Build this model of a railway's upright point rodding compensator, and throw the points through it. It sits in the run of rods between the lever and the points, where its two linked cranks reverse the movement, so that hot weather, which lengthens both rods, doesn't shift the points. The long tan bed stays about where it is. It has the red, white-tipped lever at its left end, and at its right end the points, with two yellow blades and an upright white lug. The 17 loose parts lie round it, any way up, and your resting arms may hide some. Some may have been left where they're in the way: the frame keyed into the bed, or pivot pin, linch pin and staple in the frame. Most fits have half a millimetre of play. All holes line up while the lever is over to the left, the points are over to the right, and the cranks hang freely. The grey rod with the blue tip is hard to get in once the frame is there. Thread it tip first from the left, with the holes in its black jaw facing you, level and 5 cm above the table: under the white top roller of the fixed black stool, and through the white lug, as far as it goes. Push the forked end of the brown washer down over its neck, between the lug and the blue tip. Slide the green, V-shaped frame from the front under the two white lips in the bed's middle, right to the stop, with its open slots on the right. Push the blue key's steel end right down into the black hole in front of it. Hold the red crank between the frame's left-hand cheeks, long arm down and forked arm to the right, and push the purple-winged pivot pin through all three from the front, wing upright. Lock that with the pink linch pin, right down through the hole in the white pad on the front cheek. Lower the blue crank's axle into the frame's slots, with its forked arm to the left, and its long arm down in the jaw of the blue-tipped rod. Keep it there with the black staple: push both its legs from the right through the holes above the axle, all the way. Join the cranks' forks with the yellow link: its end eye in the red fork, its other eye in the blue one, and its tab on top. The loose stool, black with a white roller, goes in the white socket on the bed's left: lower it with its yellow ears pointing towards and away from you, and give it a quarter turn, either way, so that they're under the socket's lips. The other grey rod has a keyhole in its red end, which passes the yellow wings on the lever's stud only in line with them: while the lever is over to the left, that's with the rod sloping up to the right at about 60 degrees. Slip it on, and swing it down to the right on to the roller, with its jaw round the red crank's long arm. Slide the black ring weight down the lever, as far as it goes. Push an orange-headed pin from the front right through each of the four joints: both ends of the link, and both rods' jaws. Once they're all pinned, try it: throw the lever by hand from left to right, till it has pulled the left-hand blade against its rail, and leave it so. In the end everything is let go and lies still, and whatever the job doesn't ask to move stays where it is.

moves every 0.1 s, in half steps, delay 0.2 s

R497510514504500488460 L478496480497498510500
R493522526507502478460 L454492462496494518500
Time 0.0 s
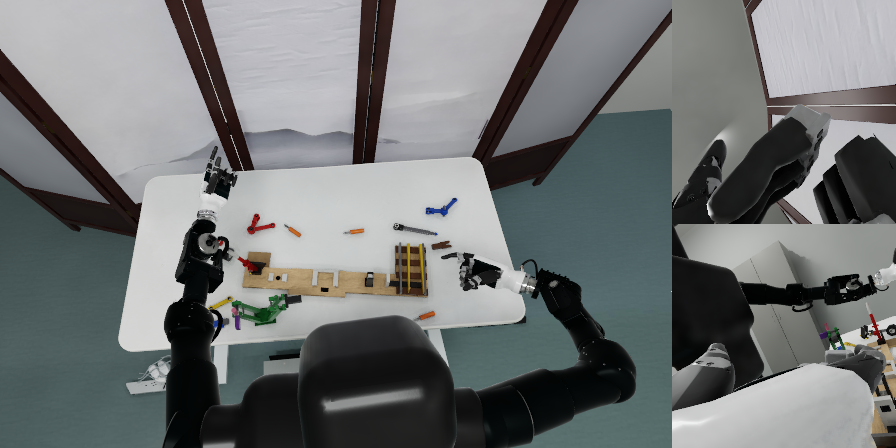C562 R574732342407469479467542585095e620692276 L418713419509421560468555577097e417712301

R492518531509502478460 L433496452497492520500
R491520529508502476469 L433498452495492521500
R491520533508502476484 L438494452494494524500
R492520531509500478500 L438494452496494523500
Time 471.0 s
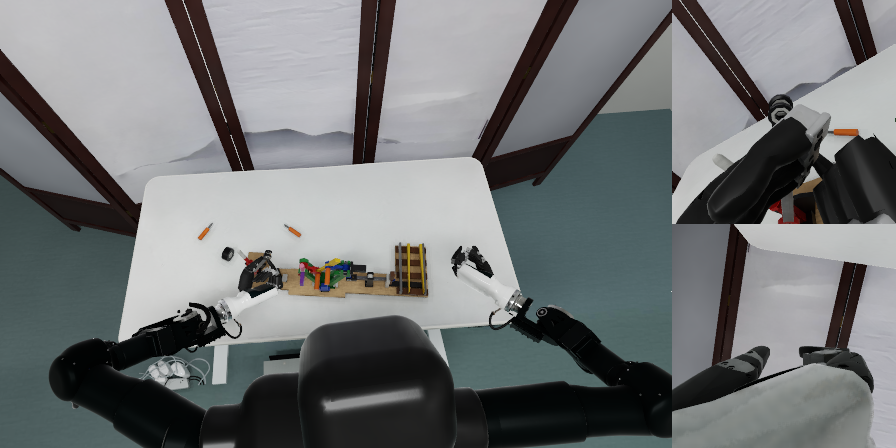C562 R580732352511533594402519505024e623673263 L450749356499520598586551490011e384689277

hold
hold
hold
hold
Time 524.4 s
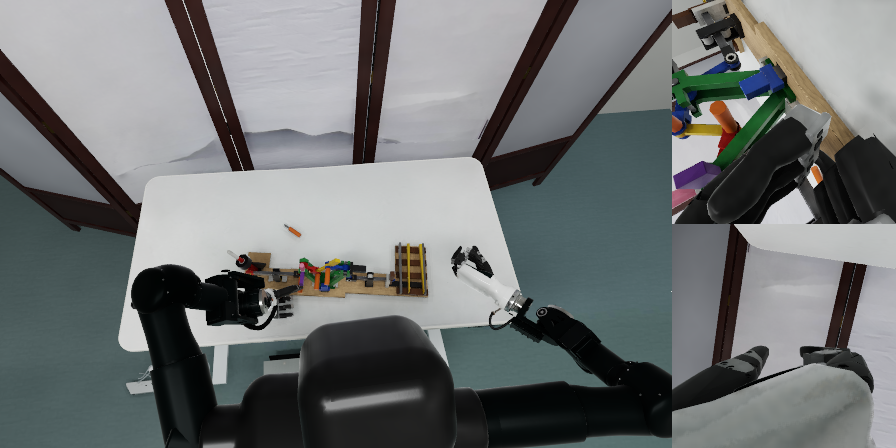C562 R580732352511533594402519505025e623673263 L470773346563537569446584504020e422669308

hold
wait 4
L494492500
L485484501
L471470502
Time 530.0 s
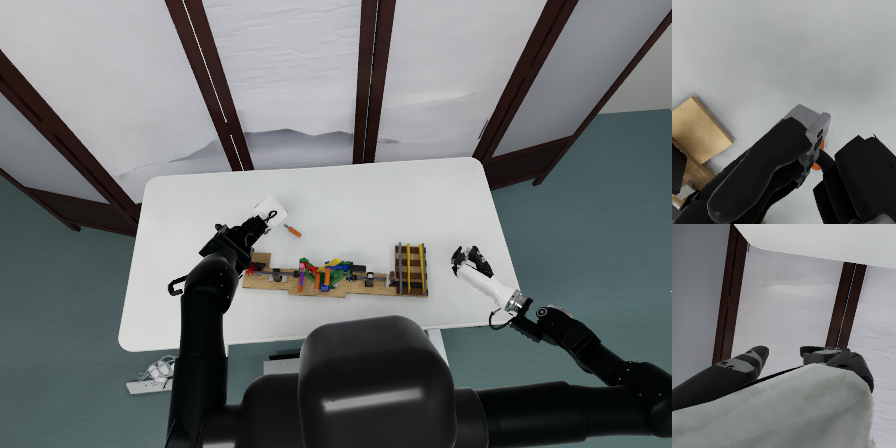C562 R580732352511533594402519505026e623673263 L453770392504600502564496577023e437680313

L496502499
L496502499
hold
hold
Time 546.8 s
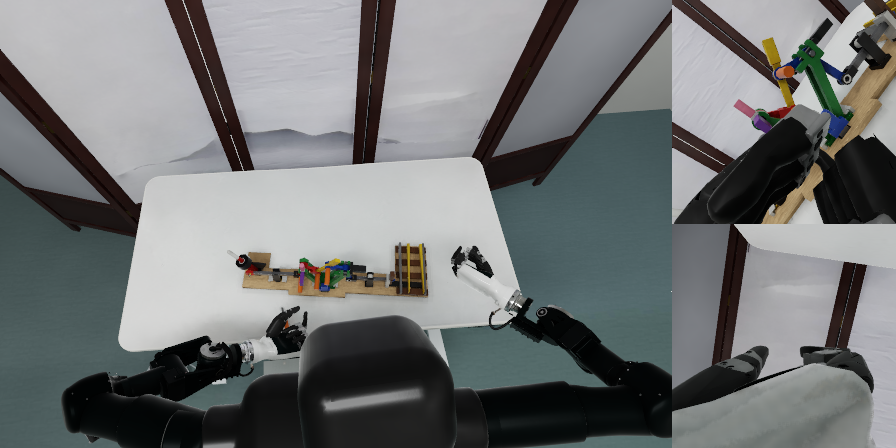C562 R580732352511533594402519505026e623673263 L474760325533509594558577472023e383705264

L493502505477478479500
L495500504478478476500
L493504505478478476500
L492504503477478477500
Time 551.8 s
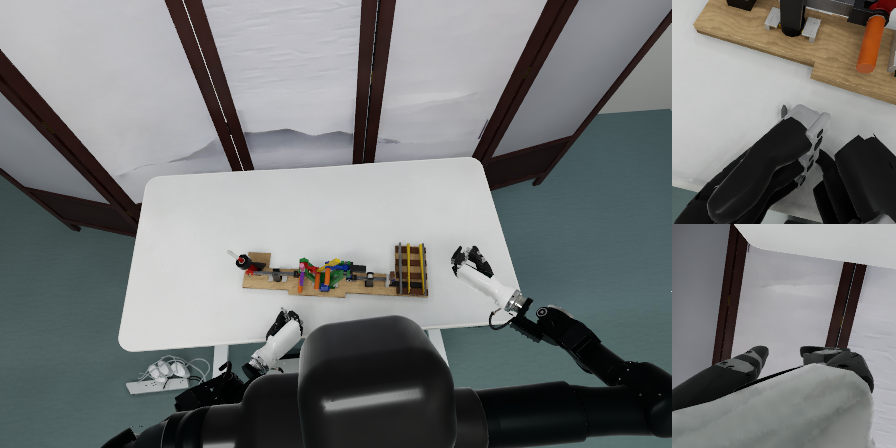C562 R580732352511533594402519505026e623673263 L462783323488580558597498523023e395726240

L502514499e517512481
L502516495
L501510496
hold
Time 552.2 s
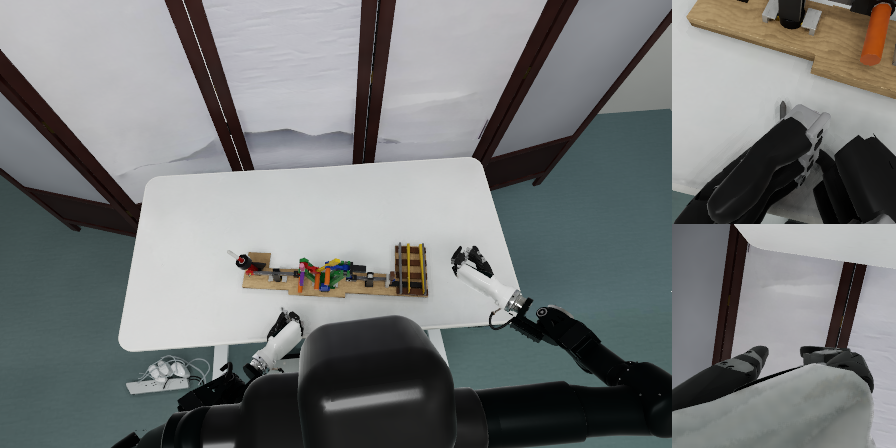C562 R580732352511533594402519505026e623673263 L462786323488580558597498523023e397728238

hold
hold
L502500499500502500474
L502500499500502500474
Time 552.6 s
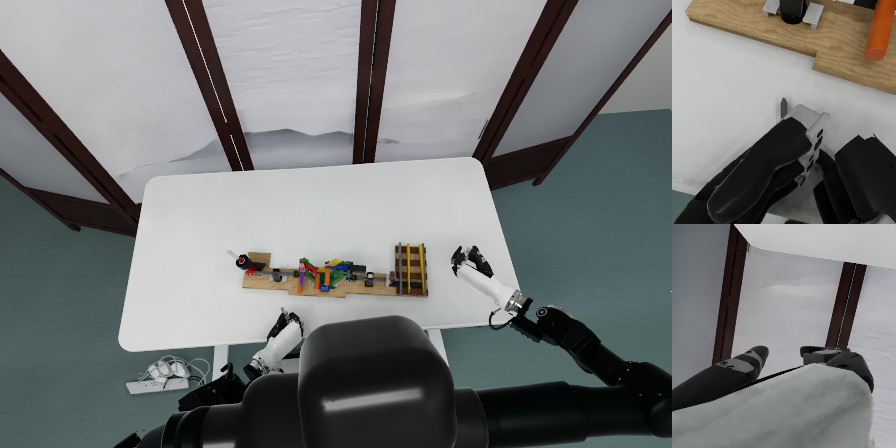C562 R580732352511533594402519505026e623673263 L462786323488580558597498523023e397728238

L500500500501500502494
L498500501501500502494
L500500500500500500494
hold
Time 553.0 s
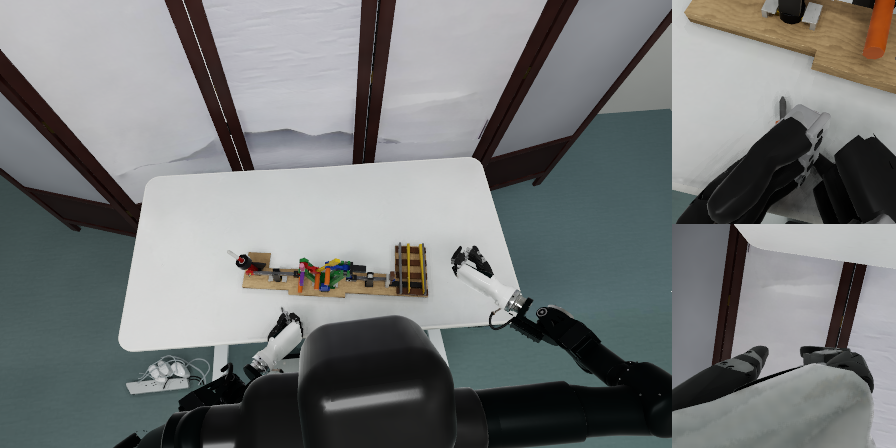C562 R580732352511533594402519505026e623673263 L462786323488580558597498523011e397728238

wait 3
L500482500
L500464500
L498458501
L497460499
L497476499e500496487
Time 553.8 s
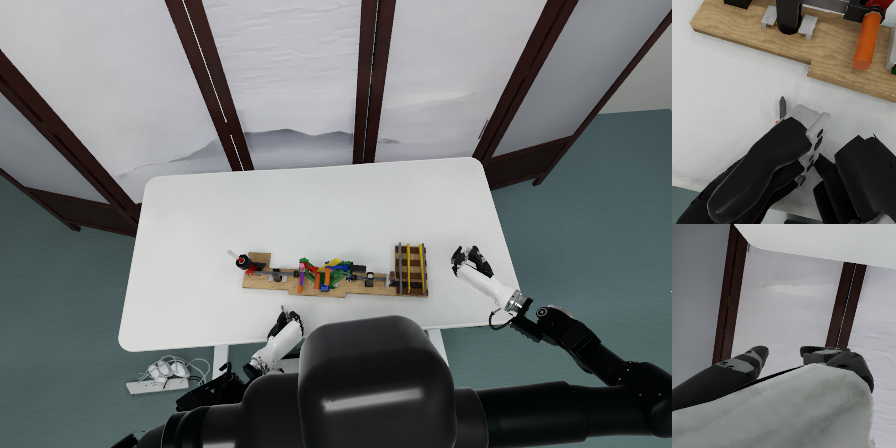C562 R580732352511533594402519505026e623673263 L463782323488580558597498523011e396727238

L497492499e506502487
hold
hold
hold
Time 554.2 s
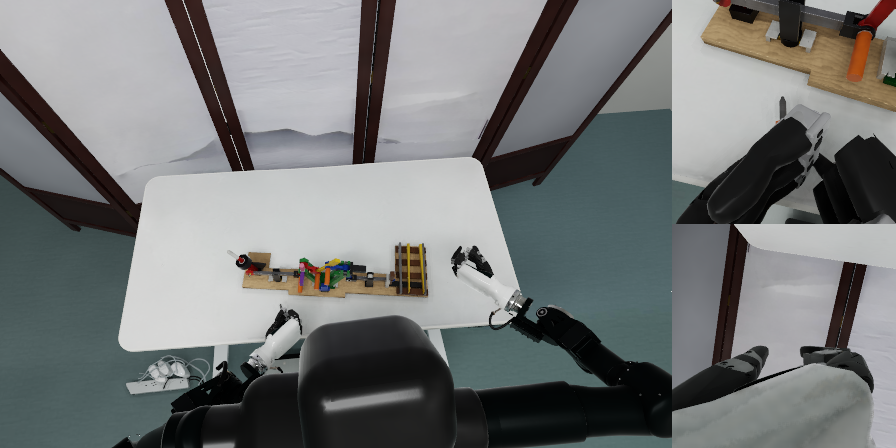C562 R580732352511533594402519505026e623673263 L462778322488580558597498523011e395725237

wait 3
L486486507500516500494
L471472513502530499494
L471468519508534510494
L485472516510532516494
L497486510505530519494e489486521
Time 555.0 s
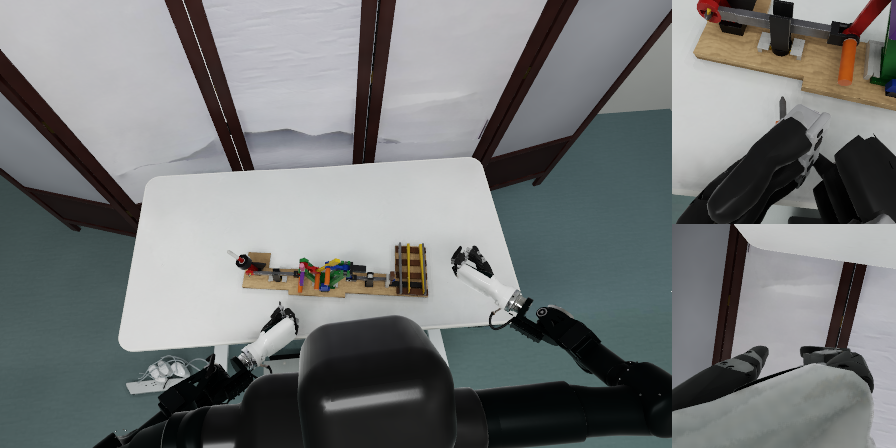C562 R580732352511533594402519505026e623673263 L461774323497580560600497509011e391720239

L501502502501530525494e495496521
L525512497498528524494
L541516502496528525494
L562512507495520515494
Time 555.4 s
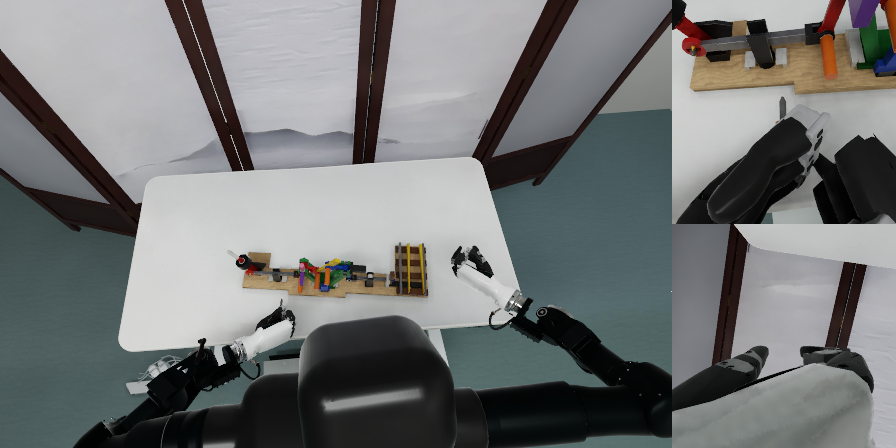C562 R580732352511533594402519505026e623673263 L460773323499579562598512486011e388718245

L571508512496510508494
L576512510495506504494e547554542
L550504509
L550502514501500502494
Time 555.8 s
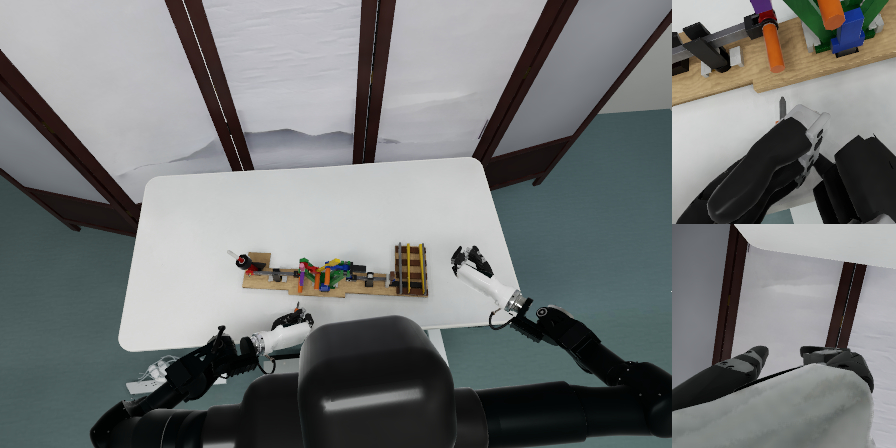C562 R580732352511533594402519505026e623673263 L473778323497582557593523473011e394725255

L558510519498498507494
L576506521499498504494
L549498516
L547490519504496499494e529510538
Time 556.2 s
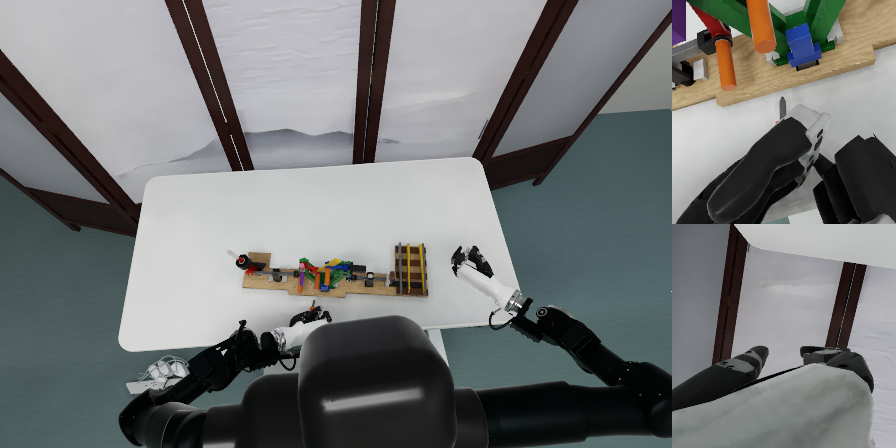C562 R580732352511533594402519505026e623673263 L482779326494582557593526473011e401732260

L555490529506492498494e538512546
L564482536508492497494
L544488522506494498494
L538490516503494497494
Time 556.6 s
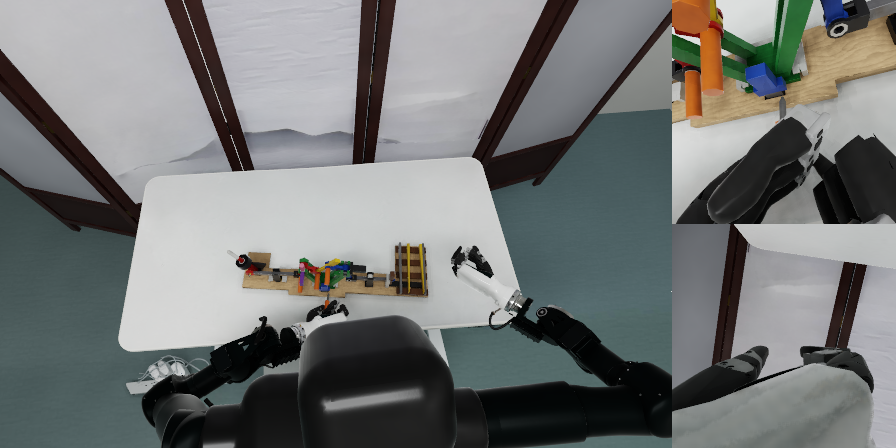C562 R580732352511533594402519505026e623673263 L494778331491580559594526479011e410736268

L533494515501492497494e524500532
L535494513501494497494e522494537
L527492516504496499494
L521494511502496499494
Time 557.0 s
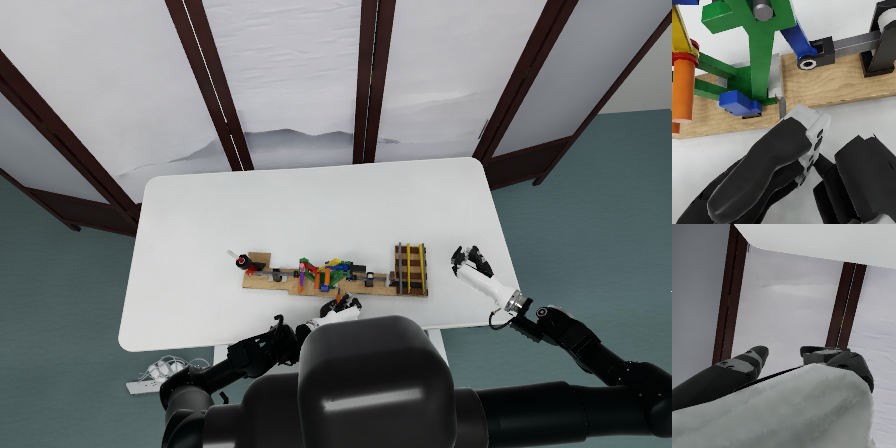C562 R580732352511533594402519505026e623673263 L501777334489580559595525484011e417737273

L518496508
L515496507502496499494e507490525
L515498505e506488528
L512494510503498501494
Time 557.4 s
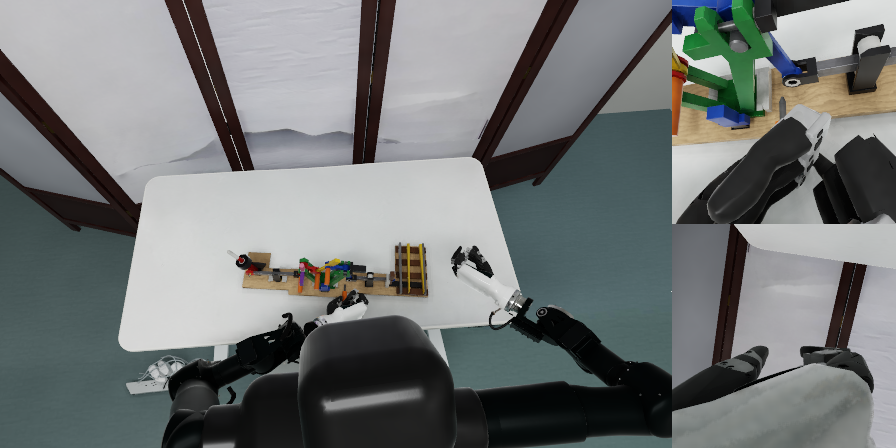C562 R580732352511533594402519505026e623673263 L505776335488580559596524487011e420737276

L512496509502496499494
L508498504
hold
hold
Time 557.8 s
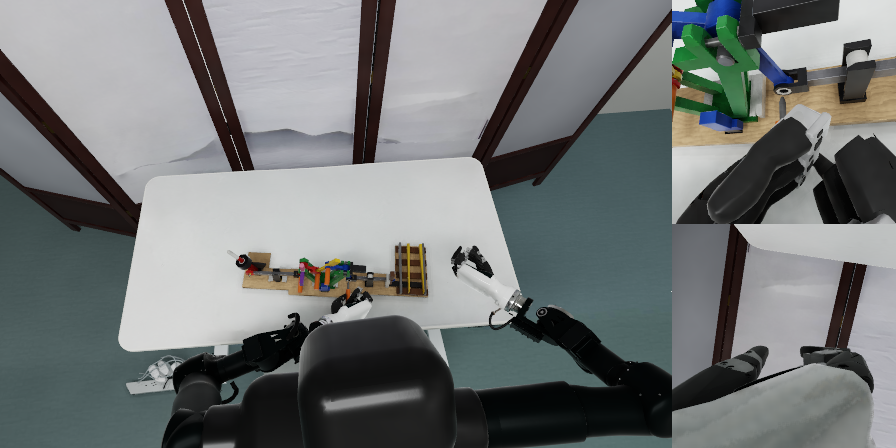C562 R580732352511533594402519505026e623673263 L507775337487579560596524489011e422736279

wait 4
L499502504500502500494
L501502508500504500494
L498500507
L496498506
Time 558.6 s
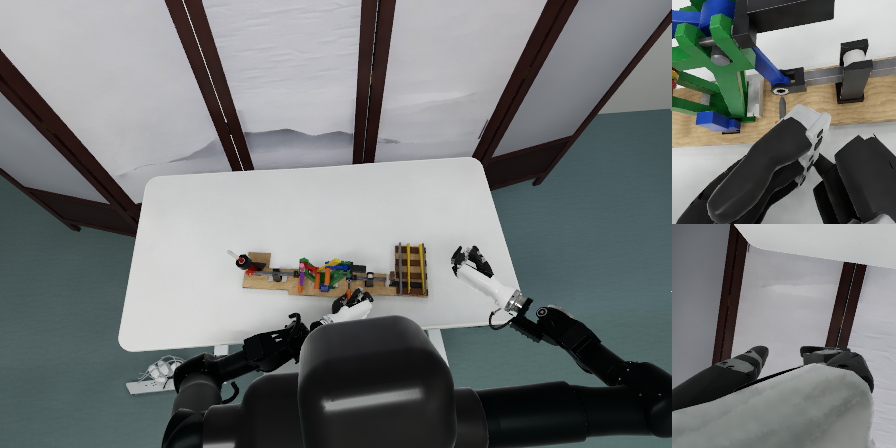C562 R580732352511533594402519505026e623673263 L507776337488579560596524488011e422736279

L497500503
L497498503
L497498503
L498500507
L499500509
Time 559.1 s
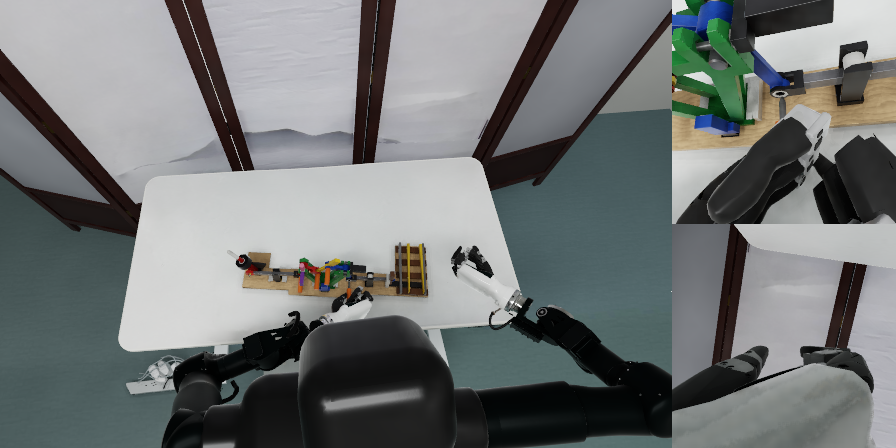C562 R580732352511533594402519505026e623673263 L507776338488579560596524488011e422736280

L500500513
L502498512
L501498508
Le499494509
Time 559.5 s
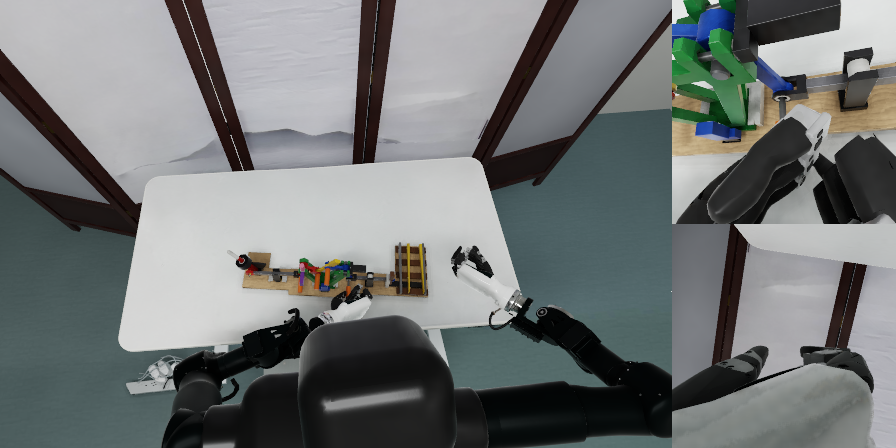C562 R580732352511533594402519505026e623673263 L507776340488579561596524487011e422736280

hold
hold
hold
hold
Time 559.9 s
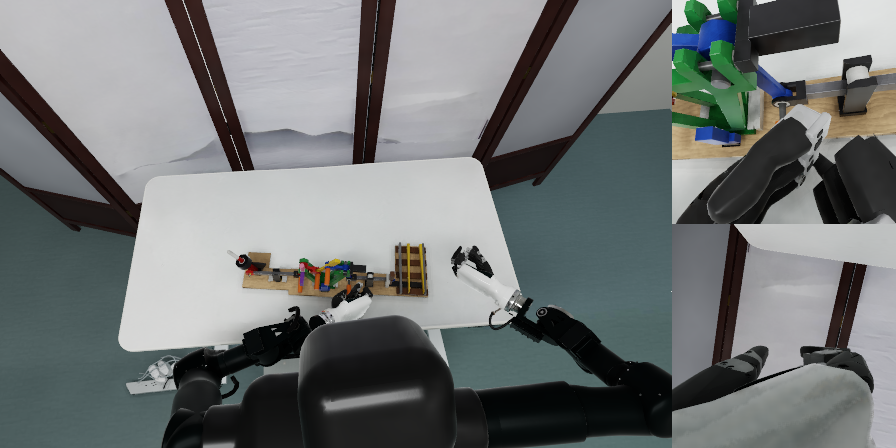C562 R580732352511533594402519505026e623673263 L507775340489579561596524487011e422735281

L501502502
L501502508
L502500510
L500500511
L501500508
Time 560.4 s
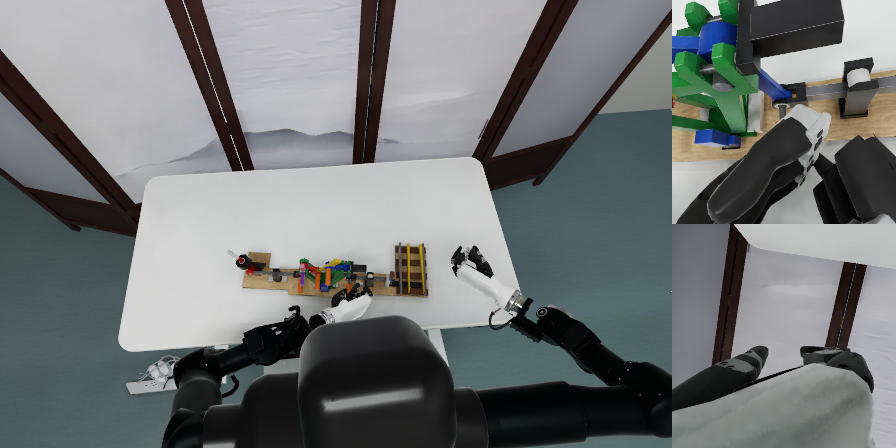C562 R580732352511533594402519505026e623673263 L507776341488579561596524487011e422735282

L500500506
L499500504
hold
hold
